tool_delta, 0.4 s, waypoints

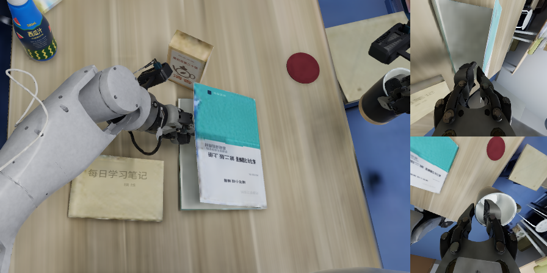R 433 587 287, -13 95 28, 77 -8 63, 20. L 86 757 263, 65 75 6, 75 -66 8, 0. Camera 859, 15 94 31, 99 -15 0

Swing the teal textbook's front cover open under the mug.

R500500500501501500480 L498576490498500501500
